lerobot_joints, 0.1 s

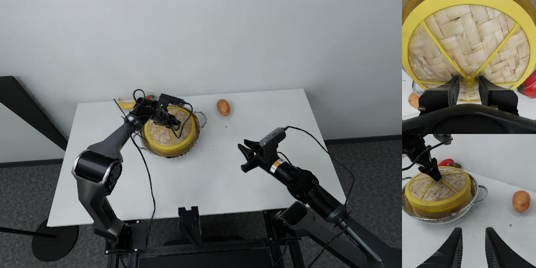R joints 33 39 -26 0 14 0, 220 -152 257, 76 52 -39, 56 -83 -3, 20. L joints -23 104 -81 -2 48 2, 407 121 134, 33 -15 -93, 40 91 0, 29. Camera -97 1 914, 49 -2 -87, -6 -100 -2
{"right_j1.pos": 33.0, "right_j2.pos": 39.3, "right_j3.pos": -26.1, "right_j4.pos": -0.2, "right_j5.pos": 14.0, "right_j6.pos": 0.1, "right_grip.pos": 20, "left_j1.pos": -22.7, "left_j2.pos": 103.7, "left_j3.pos": -81.3, "left_j4.pos": -2.2, "left_j5.pos": 48.0, "left_j6.pos": 2.3, "left_grip.pos": 29}

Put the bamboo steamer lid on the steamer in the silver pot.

{"right_j1.pos": 33.0, "right_j2.pos": 39.3, "right_j3.pos": -26.1, "right_j4.pos": -0.2, "right_j5.pos": 14.0, "right_j6.pos": 0.1, "right_grip.pos": 21, "left_j1.pos": -22.3, "left_j2.pos": 102.0, "left_j3.pos": -83.0, "left_j4.pos": -2.1, "left_j5.pos": 51.6, "left_j6.pos": 2.1, "left_grip.pos": 30}
